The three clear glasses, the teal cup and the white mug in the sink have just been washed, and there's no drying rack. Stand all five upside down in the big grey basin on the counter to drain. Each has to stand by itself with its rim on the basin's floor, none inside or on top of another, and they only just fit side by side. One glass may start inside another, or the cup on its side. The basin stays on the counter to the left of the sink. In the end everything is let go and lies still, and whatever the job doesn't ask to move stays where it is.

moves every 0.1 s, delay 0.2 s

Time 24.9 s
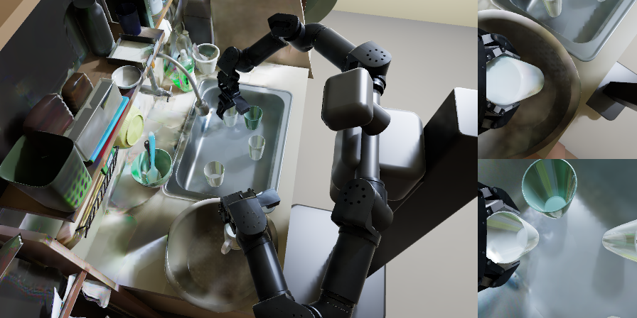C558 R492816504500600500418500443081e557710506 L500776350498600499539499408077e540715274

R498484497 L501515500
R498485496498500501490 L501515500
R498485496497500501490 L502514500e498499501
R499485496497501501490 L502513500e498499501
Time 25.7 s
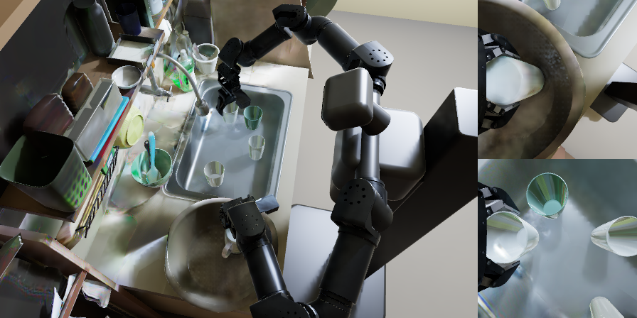C558 R492807500499600495417496444081e561704509 L501786350499600499539499408077e539716275

R499487491495500501490 L500503500
R499488491495500502490 L500501500500500500516
R499489490495500502490 L500501500501500500516
R499489490495501502490 L500501500501500500513
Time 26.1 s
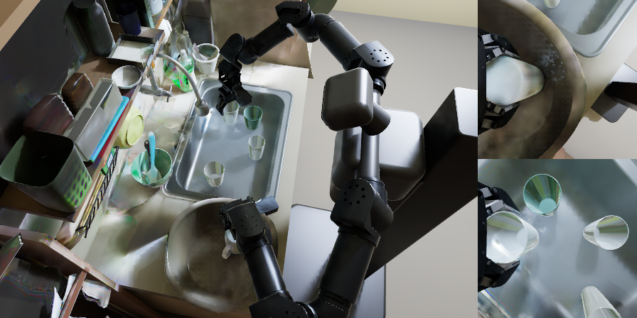C558 R492803497498599488418492444081e563703511 L501787350499600498539499408078e539717275

R499489489495500502490
R499486487493500502490 L501495500
R500482483492500502490 L500488500
R500474474488501503490 L499479500
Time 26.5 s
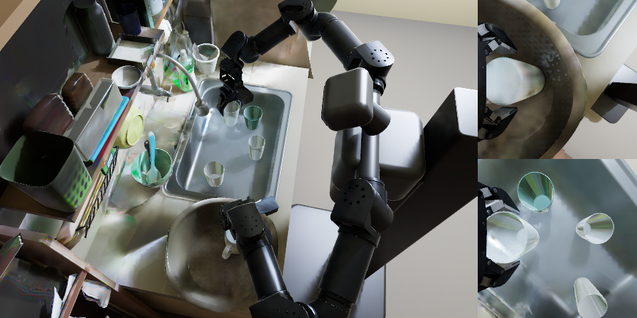C558 R493799492497598480418486445081e566702513 L501787350499600499539499408092e539716275

R502468465484500504490 L498473501
R502463460482500505490 L498468505502500500500
R502462459481500505490 L498467508504500500500
R502464462482500505490 L497470513511499498514
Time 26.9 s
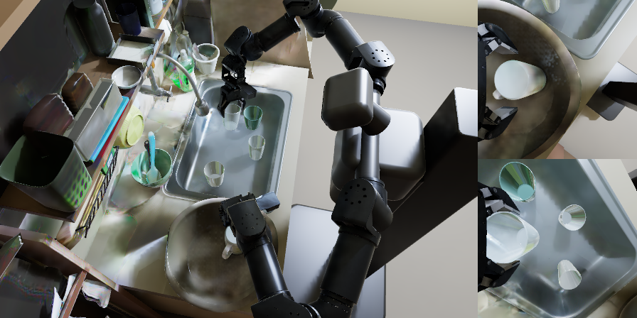C558 R494788478493592461418472450081e570700515 L502777351501600500539500408092e540714274

R503467466484500504490 L498473517517498496515
R503470469485500504490 L496476517518497496511
R502471470486500504490 L497478519518497496500
R502473471487500503490 L497479520519498495500
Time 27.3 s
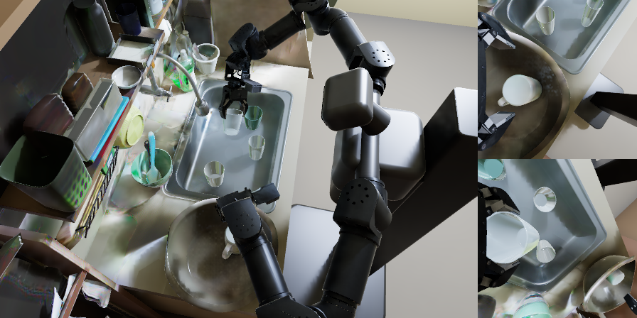C558 R496775463488579440420456458081e575700517 L502766358506598521541516410107e541710272

R503473471487500503490 L498480519519498495500
R503473471486500503490 L498480519518497495500
R503473471486500503490 L499480519518498495500
R503474471487500503490 L498480519518498495500
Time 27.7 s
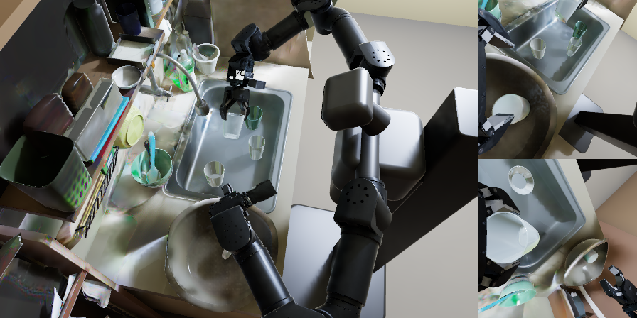C558 R497765451485566426422446468081e577700518 L502758367512587547546537419107e543708271

R504474470487500503490 L498481519518497494500
R504473470486500503490 L499481520519498494500
R504473471486499503490 L499481520519498494500
R504474472486499503490 L499481520518498494500
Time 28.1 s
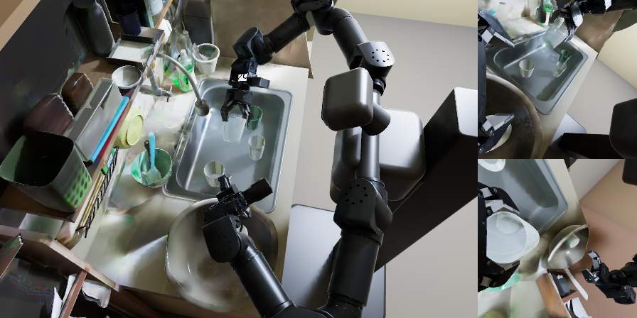C558 R498754439482550415424438479081e577700518 L502749376517570569551554433107e544709271

R504474470486500503490 L500481520518498494500
R504473469487500503490 L500480520519498494500
R504473469487499503490 L500481520519498494500
R504473470486499503490 L499482520519498494500
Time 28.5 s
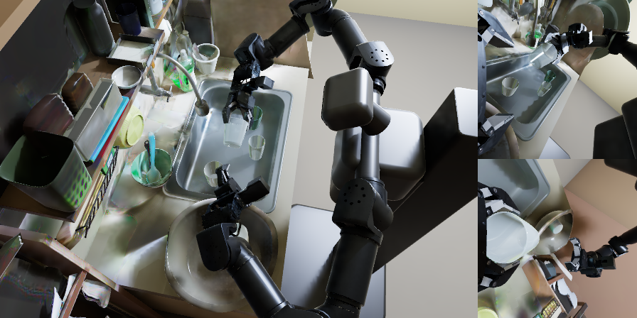C558 R500744428480532407427432492081e576702518 L502740384520547586558565451107e542712272

R505474470486499503490 L500482520518498493500
R505474470486499503490 L500482520518498493500
R505473470487499503490 L501481521519499494500
R505475471489499502490 L501483519516499494500
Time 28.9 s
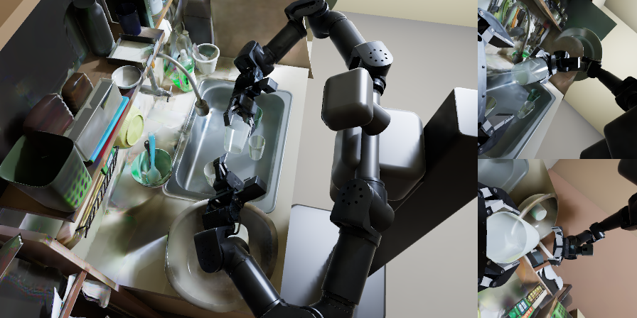C558 R501734416479512403430428506081e573703516 L501731393520520596564571472107e540717275

R505476473492499502490 L500484518514499495500
R503483482496499501490 L500489512508499497500e497514508
R502489489 L500495507e499509504
R500494496 L500497502
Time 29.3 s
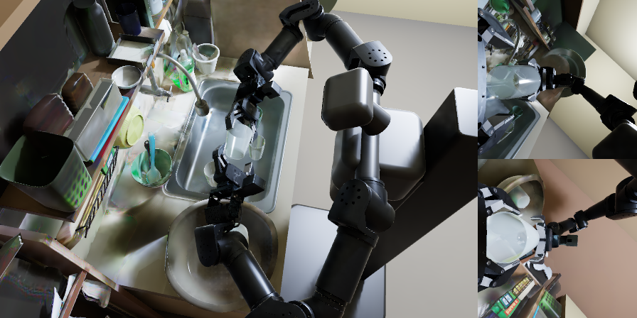C558 R502726406480501402432428513081e569704515 L501724400520500598569571486107e538722278

R500495498 L500498501
R499496500
R499496500
R499496500
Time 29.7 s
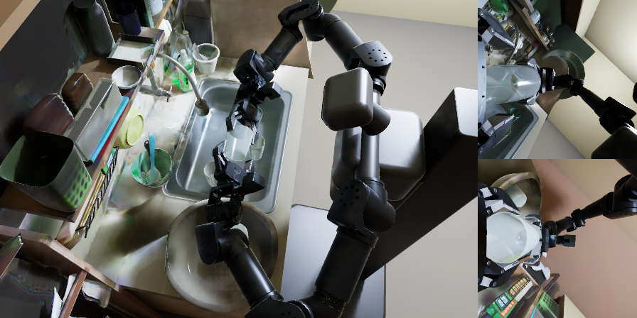C558 R503725405480501402432428513081e569704514 L501724400520500598569571486107e537724279

R499496500
R500497500
hold
hold
hold
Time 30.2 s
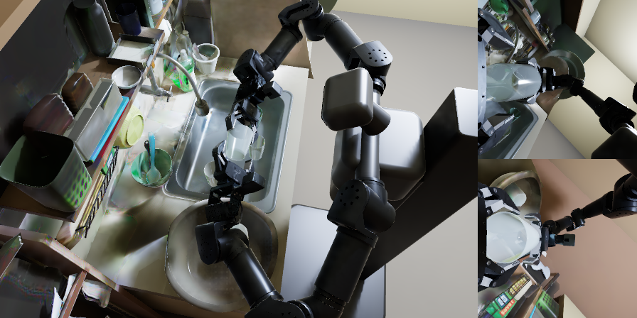C558 R502724405480501402432428513081e569703514 L501724400519500598569571487107e537724279

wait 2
L500502500501500500476
L499504501501499500476
L498506501501499500481
L499504500500500500465
L500502499500500500470
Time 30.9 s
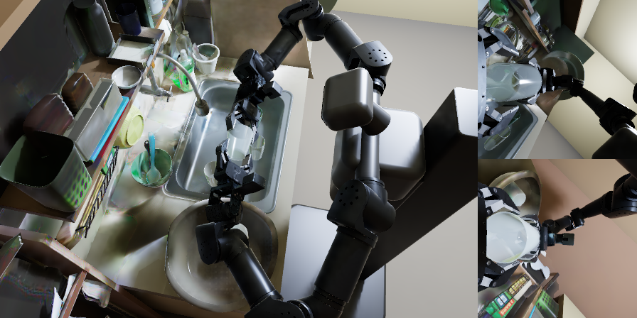C558 R502724405480501402432428513081e569703514 L501724401519498598569571488083e537725279

L500501499500500500479
L500501500500500500485
L499501500500500500484
L499501500500500500484
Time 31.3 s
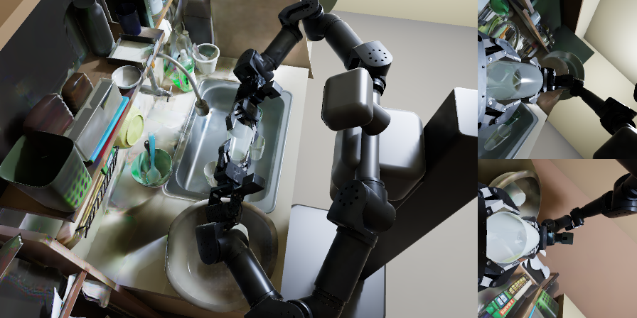C558 R502724405480501402432428513081e569703514 L501725401519498598569571488069e537725280

R500501500500500500527
R500501500500500500527
R499501500500501500522
R499502500500501500506
R500502500
